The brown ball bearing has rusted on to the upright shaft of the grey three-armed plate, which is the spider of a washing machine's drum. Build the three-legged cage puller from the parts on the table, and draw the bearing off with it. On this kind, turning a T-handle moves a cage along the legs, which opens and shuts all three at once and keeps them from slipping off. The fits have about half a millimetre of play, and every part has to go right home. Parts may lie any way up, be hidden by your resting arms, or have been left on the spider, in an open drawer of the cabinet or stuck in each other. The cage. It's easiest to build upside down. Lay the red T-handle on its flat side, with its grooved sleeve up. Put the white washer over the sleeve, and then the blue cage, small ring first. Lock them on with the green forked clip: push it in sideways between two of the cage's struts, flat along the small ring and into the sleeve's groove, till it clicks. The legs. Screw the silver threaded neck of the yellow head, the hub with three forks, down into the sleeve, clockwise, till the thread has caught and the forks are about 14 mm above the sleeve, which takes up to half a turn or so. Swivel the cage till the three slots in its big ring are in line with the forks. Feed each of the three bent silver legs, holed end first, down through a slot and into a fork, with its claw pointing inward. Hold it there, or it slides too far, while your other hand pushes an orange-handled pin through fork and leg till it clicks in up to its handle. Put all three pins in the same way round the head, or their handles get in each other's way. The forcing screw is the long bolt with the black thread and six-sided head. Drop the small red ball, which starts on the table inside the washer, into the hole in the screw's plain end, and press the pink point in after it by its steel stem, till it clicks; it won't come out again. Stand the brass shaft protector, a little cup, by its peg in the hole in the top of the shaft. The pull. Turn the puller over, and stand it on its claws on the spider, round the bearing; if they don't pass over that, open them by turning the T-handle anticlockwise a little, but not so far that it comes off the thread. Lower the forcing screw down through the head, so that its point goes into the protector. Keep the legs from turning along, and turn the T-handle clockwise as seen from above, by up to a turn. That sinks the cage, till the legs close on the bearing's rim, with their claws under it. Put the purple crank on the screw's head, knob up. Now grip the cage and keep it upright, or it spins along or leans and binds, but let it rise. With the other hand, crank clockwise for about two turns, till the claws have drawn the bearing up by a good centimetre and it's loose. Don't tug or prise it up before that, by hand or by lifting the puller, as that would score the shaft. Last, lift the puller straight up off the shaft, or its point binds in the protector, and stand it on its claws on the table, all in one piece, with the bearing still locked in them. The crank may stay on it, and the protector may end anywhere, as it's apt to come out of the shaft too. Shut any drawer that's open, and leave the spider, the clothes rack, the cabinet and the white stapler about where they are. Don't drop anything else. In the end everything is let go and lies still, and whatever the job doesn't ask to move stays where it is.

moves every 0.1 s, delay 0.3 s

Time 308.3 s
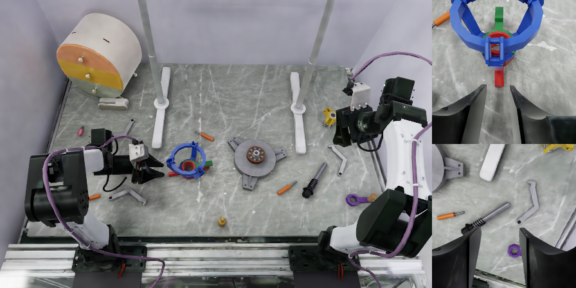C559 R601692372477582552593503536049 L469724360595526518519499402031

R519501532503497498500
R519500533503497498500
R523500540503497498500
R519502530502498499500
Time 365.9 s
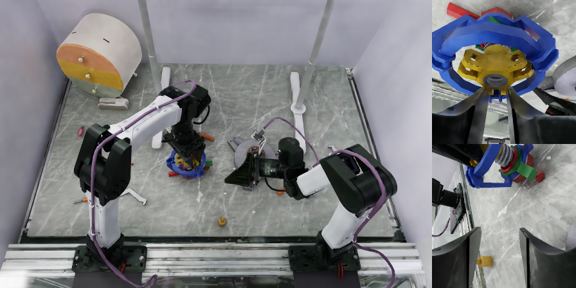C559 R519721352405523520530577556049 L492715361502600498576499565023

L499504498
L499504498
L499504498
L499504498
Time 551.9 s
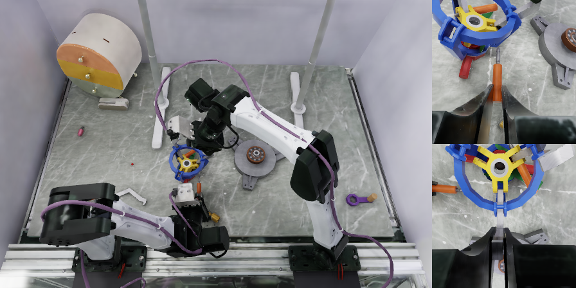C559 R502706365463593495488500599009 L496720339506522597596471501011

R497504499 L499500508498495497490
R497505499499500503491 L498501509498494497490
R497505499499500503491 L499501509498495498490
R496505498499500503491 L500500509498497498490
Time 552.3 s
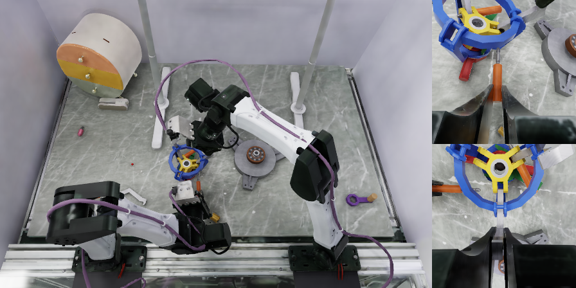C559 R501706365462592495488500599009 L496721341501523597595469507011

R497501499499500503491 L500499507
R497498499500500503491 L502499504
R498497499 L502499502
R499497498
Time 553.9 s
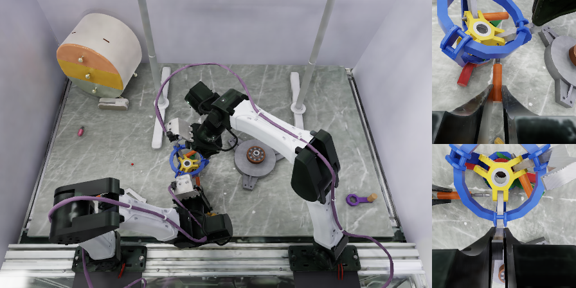C559 R500709365459591494487501599009 L495721345497525597593466512011

hold
hold
L499500501
L498500502
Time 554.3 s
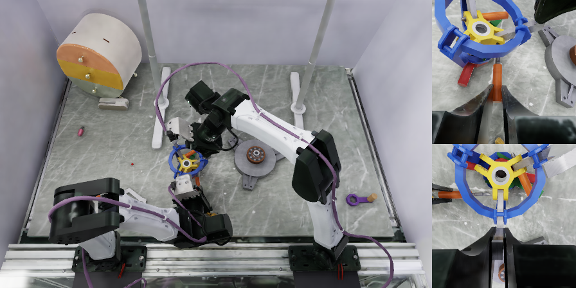C559 R500708365459591494487501599009 L495721345497525597593466512011

L499500502
L501499503
L502498502
L502499502
L502499501
L502499501
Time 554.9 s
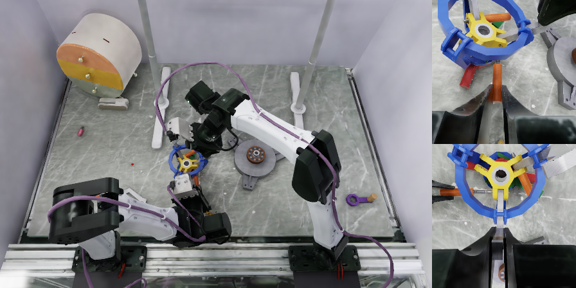C559 R500708365459591494487501599009 L494721345496525597594467512011

L502499500
hold
hold
hold
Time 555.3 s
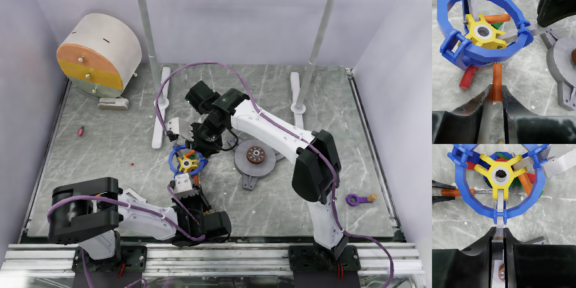C559 R500708365459591494487501599009 L494721346496525597594467512011

hold
hold
L501500501
L500500503
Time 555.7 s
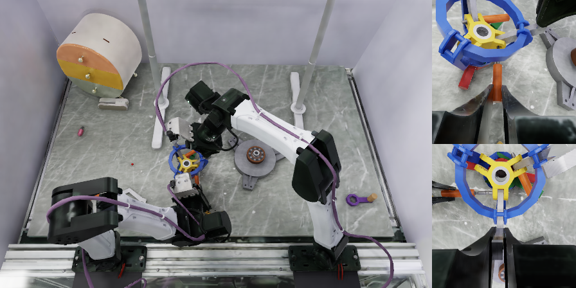C559 R500708365459591494487501599009 L495721346497525597593467512011

L500500504
L500500504
L500501503
L500501503
L500501503
L500501504
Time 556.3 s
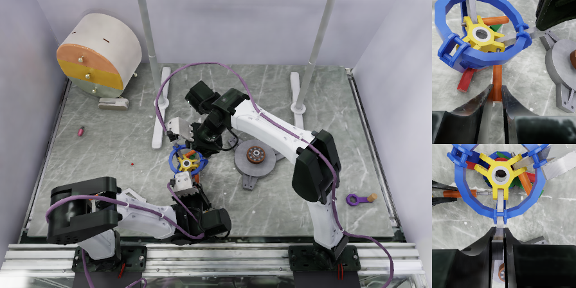C559 R500708365459591494487501599009 L495721347497525597593466512011

L499502504
L499502505
L499502505
L499501504
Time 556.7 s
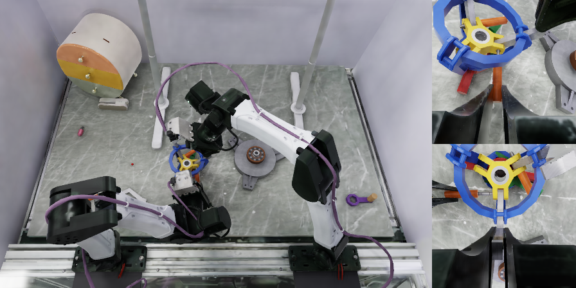C559 R500708365459591495487500599009 L495721348497525597593466512011

L499501504
L500501504
L500501503
L500502501
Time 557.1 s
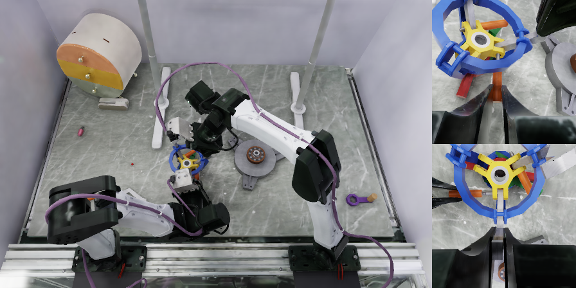C559 R500708365459591495487500599009 L495721349497525597593466512011

hold
hold
hold
hold
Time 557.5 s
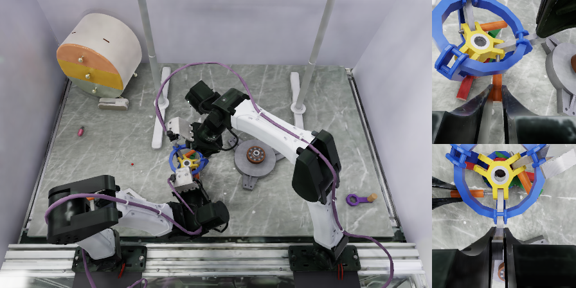C559 R500708365459591495488500599009 L495721350497525597594467512011

R500501497498500500491 L499501503
R501501495497499500491 L498501506500499500490
R501502493496499500491 L498500508
R501502491496499500491 L497500509
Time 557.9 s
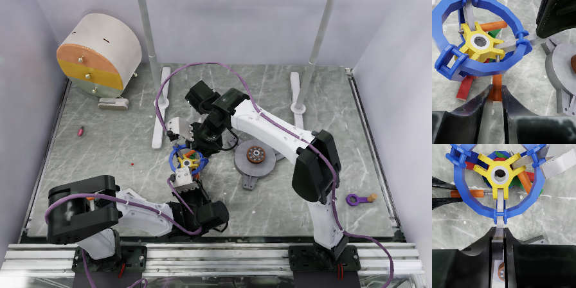C559 R500708365459591495488500599009 L495721350497525597593466512011

R501502489495499499491 L497500509501500502490
R502503487494499499491 L497499509
R505504478490498497491 L495498508502498502490
R507505469486498496491 L495496507503497502490
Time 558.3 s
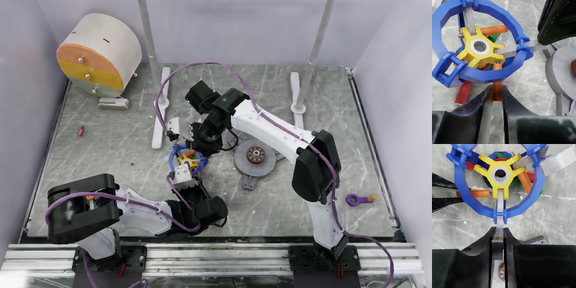C559 R500708365459591495487500599009 L494721352497525597593465512011

R508505468485498496491 L494496506503496501490
R508505469486498496491 L495496506503496500490
R508505469486498496491 L495496506503496500490
R508505469486498496492 L495496506503496500490
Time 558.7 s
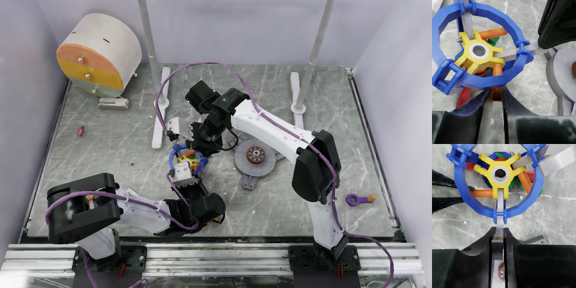C559 R500708365459591495487500599009 L494721354497525597593466511011

R508505469486498496492 L495496506503496500490
R506505475488498497492 L496498505502496500490
R505504481491499498492 L497498504502497500490
R503503485493499498492 L498499503501497500490
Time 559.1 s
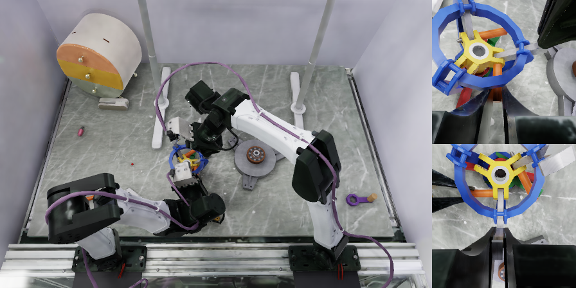C559 R500708365459591495487500599009 L494721354497525597594467511011

R503503489494499499492 L498500503
R502502491495499499492 L499500502501498500490
R501502494497499500492 L499501502
R500501497498500500492 L500501501500499500490
R500501500499500500492
R499501501500500501492 L500502500
L500502500
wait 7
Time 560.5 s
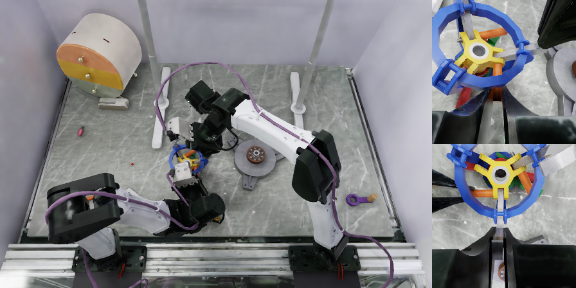C559 R500708365459591495487500599009 L494721354497525597593466511011

hold
hold
hold
hold
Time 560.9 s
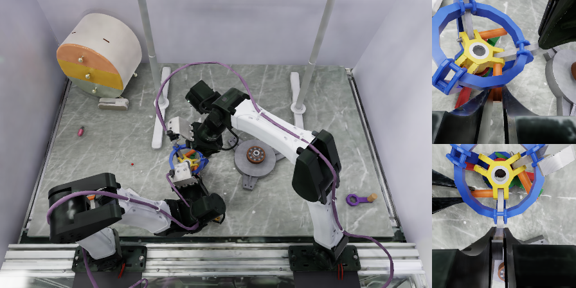C559 R500708365459591495488500599009 L494721354497524597593465512011

L500500500
L500500500500500500490
R500500499499500500517 L500500500500500500517
R500500499499500500517 L500500500500500499517
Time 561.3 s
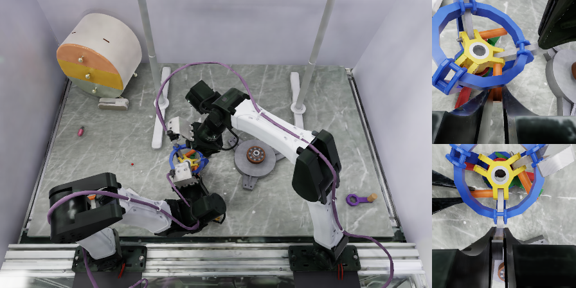C559 R500708365459591495488500599009 L494721354497524597593465512011

R500500499499500500515 L500499500500500499515
R501500504 L501497500
R502501506503501498500 L502497500
R501501506503501498500 L502496500
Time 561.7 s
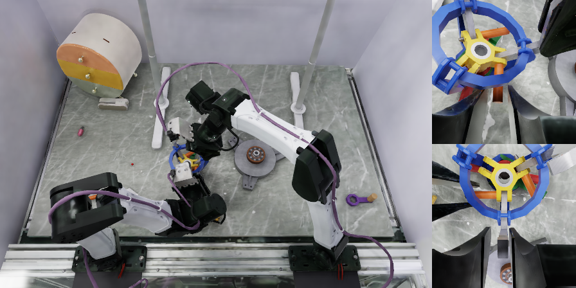C559 R500708364458590492487503599024 L494721354496525597594467512026

R501501506503501498500 L502496500
R502501506503501498500 L502496500
R501500506503501499500 L502497500
R506498507 L502495493
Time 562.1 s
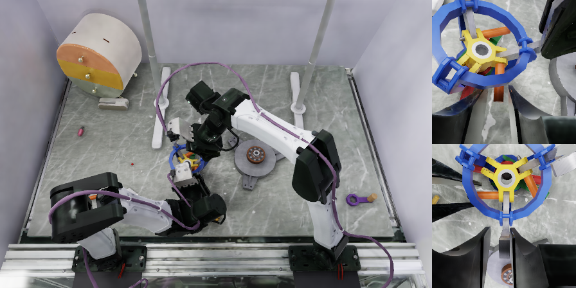C559 R500708363458590491487504599025 L494722354496525597594467512027

R512495509 L502493486
R520491511 L502490476
R529487514 L502487469
R526487512 L493490477498504505511
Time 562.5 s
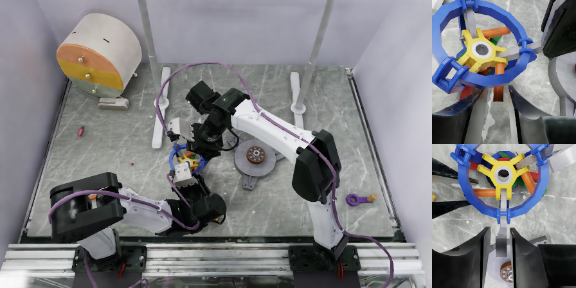C559 R501708364459591493487502599025 L494722353496525597593466513027

R518487505 L481496487495509511511
R508489498501497502500 L472500497492513515508
R503491495501496502500 L474504499489518517500
R502492495500496502500 L483506498487522518500
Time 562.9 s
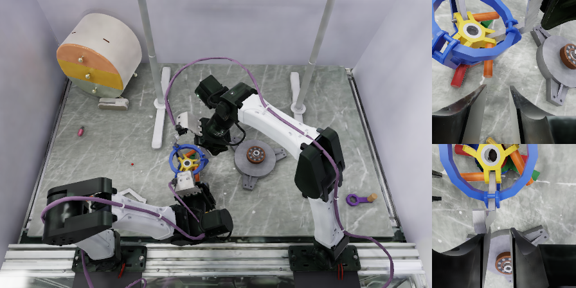C559 R507708369460592494490502600025 L497718345501527596593463509034

R501492495500497502500 L487509496486525518500
R501492495500498502500 L489510494486526519500
R500493496 L488512493485527519500
R499496498 L485514492485528520500
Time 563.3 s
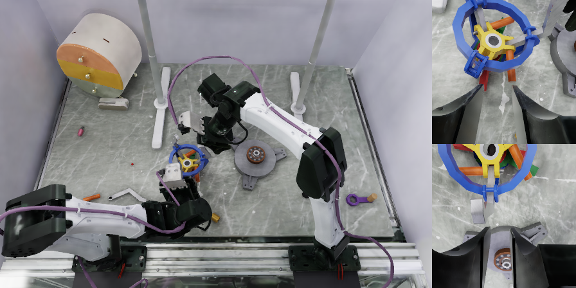C559 R508707369461592494489502599025 L488716346509536593596473501037

R498500499 L483516490484529521500
R502492490500504501510 L482517488484529521500
R505481481500510502510 L484518486484529520500
R506479481501511502508 L491514487487525516500
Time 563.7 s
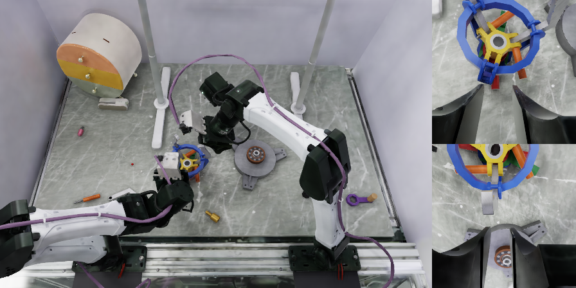C559 R508705368459591494487501599025 L483715347521547586597483486037

R498472485503516505500 L492509488488525514500
R492474490504519505500 L492503490488526512500
R488483494503524503500 L487499493487527512500
R485486499503526503500 L485499493487528512500
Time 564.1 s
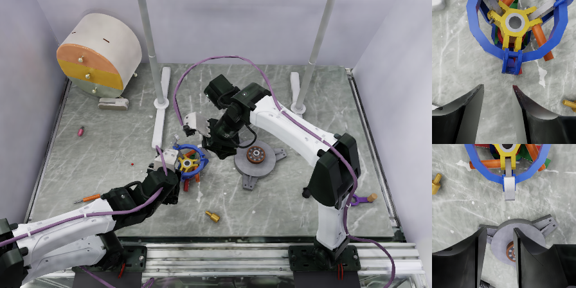C559 R511700362458590495492502600034 L476720346526562574595496470037

R481489505504528503500 L485500491486530512500
R479490509504529504500 L484502489485531513500
R476491513505530504500 L482504489484532513500
R474490516506530505500 L480503489484532512500
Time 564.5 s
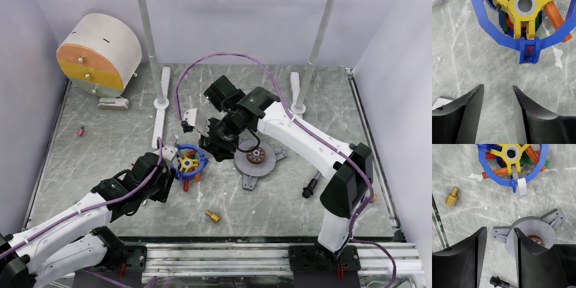C559 R508693357454589503509501600034 L469720346529573561589502455037

R470490521507530506500 L477503489484532511500
R466491526507530507500 L474502489484531511500
R461495531507531507500 L469502489485531510500
R458502534506531506500 L465502489485531509500
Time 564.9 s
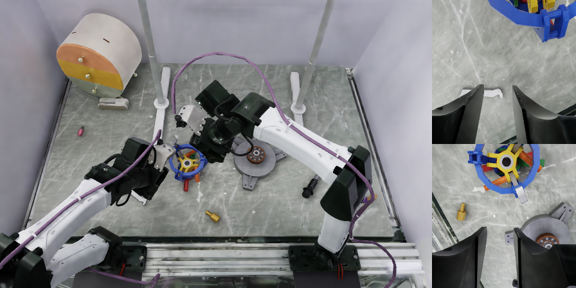C559 R504692356455588514531501595034 L460720345529585544578505438037

R467505529506524504500 L477502489488526505500
R471506528506521504500 L476501490490523503500
R473504528506520505500 L474501491491521502500
R469502531507520506500 L467500493491519502500
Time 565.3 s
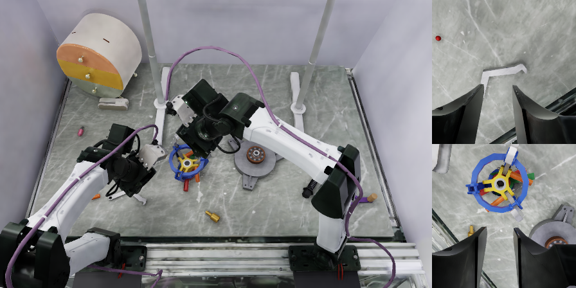C559 R495690360455586526551501586034 L448721345524593526564505424037

R464506534507520506500 L473510495493515500500
R462512536506519505500 L485520495495514498500
R462515538506518504500 L500505497500505494500
R463517539506517503500 L508488498504495490500
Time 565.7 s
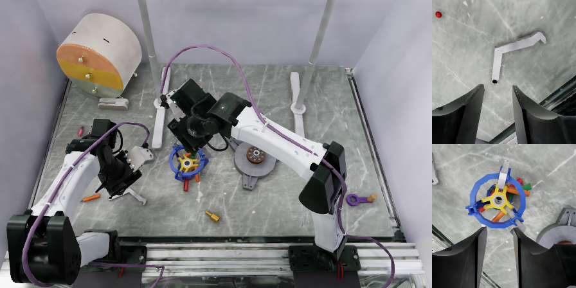C559 R489692364458584533563501577034 L436721344520597516555502416038

R475513529505514502500 L514469503509487487500
R486509519505510501500 L516458504511481485500
R496505511504508500500 L517453504511478484500
R496501510504506500500 L518455502509477483500
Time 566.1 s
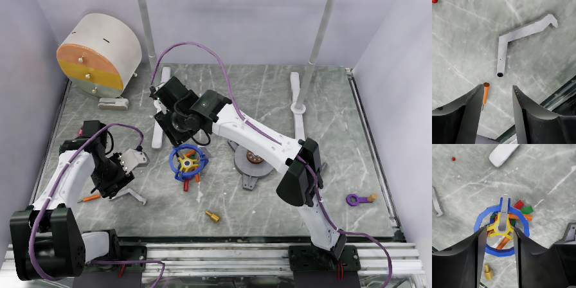C559 R478695373459582540572502569034 L432722343521597516553502415038

R496501509504506500500 L518457500507476483500
R496501509504505500500 L518457500507476483500
R496502509504505500500 L517459501507477483500
R496504507503503500500 L516464501507480484500
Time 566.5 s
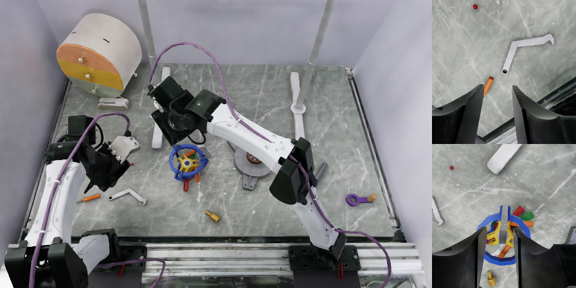C559 R477697374461582541575502567034 L434708346523591535570510429038

R496504506 L515470501505483486500
R496501504 L514480500503489489500
R496498503 L512483501502492490500
R497496501 L511485501502493492500
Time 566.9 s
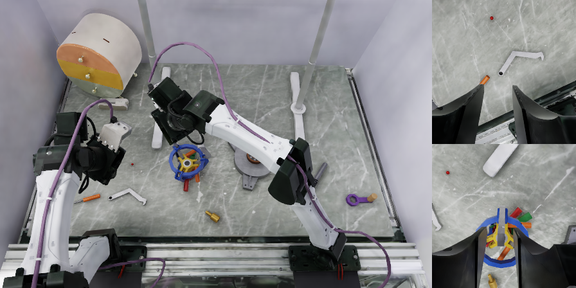C559 R477697375463581545577500564034 L436696346522584550585508449038

R498496501 L509483502503494493500
R499498500 L509483503504495494500
L508484503504496495500
L507486503503496495500
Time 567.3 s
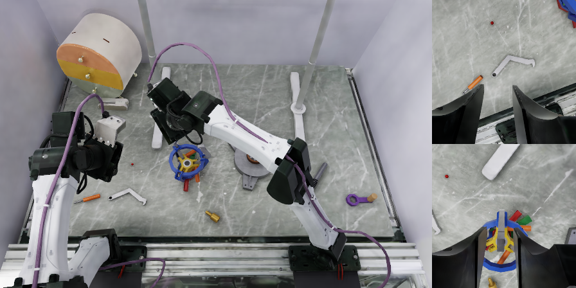C559 R476698376463581546578499563034 L437692346522581554591503459038

L507486503503496496500
L506486503503496496500
L506489503503498497500
L505492503502500497500
